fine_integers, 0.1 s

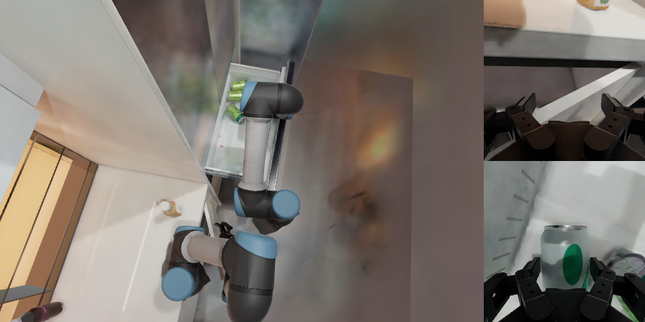R 546 -525 568, -3 4 -100, 40 92 3, 65. L 102 68 713, 73 39 -56, 57 -80 17, 85. Camera -15 -25 2083, 24 -17 -96, -58 -81 0
54646,-52487,56847,-6284,-30403,-595,6526,10151,6841,71322,-25010,-9204,-13941,8493

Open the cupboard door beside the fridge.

54373,-52204,56341,-6268,-30335,-721,8229,8829,3903,71318,-25978,-7773,-14288,8498
